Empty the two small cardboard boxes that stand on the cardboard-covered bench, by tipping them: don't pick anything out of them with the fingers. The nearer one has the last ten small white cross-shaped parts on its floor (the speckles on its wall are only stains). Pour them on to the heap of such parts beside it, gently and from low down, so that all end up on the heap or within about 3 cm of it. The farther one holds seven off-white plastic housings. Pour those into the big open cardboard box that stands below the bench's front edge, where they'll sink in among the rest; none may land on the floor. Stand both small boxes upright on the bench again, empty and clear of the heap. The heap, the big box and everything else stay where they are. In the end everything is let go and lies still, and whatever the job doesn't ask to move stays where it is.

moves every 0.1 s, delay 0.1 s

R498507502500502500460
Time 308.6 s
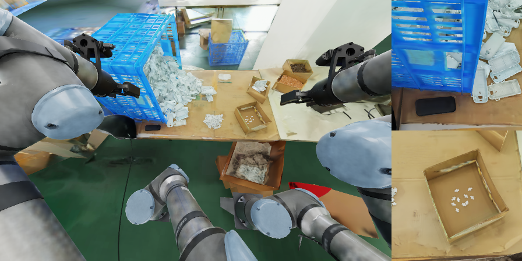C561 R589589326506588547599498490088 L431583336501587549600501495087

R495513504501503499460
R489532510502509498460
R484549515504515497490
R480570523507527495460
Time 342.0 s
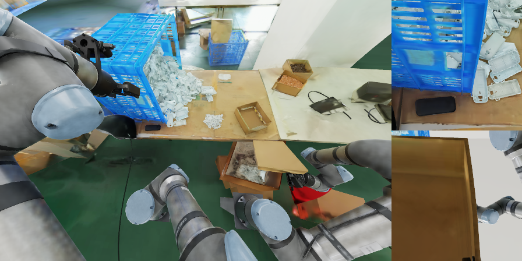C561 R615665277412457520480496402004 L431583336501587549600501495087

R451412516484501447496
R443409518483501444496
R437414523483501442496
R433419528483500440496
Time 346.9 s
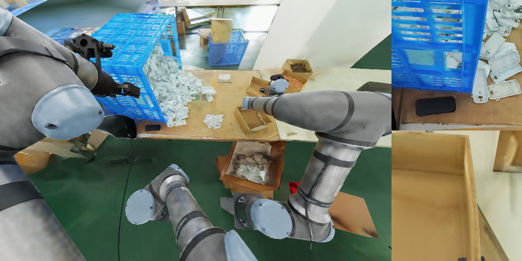C561 R638675428531575558588500453019 L431583336501587549600501495087

R500499500500500500508
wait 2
R499493498
R497487495
R493467487
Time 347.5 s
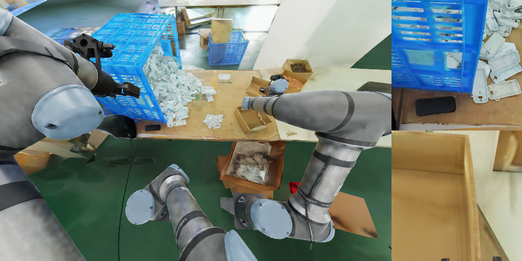C561 R638675428531575558588500453035 L431583336501587549600501495087

R489449480
R484429472
R481415466
R481415465
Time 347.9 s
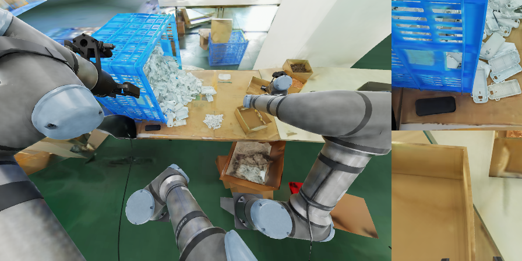C561 R636665423531575558589500453035 L431583336501587549600501495087

R482419467
R485435473
R489450479
R492467486
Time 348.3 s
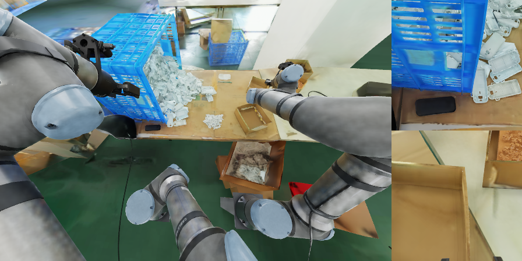C561 R631647416531575558589500453035 L431583336501587549600501495087

R495480492
R497489496
R499494498
R499496499
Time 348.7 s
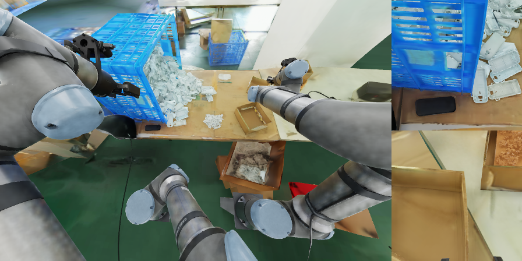C561 R630641413531575558589500453035 L431583336501587549600501495087

R499497500
R499497500
R499497500
R500497500
